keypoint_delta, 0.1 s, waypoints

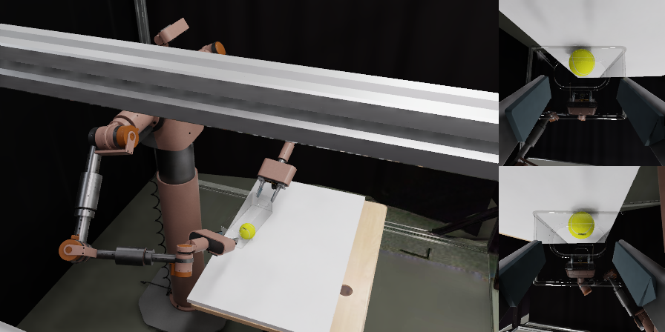R -79 1213 1302, 43 53 73, -87 1 50, 63. L 67 1215 1551, -42 53 -74, 87 -1 -50, 61. Camera 1328, 0 56 83, 100 0 0

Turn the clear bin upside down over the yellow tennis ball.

R502522503493508500501505496 L498521496496507507504505502
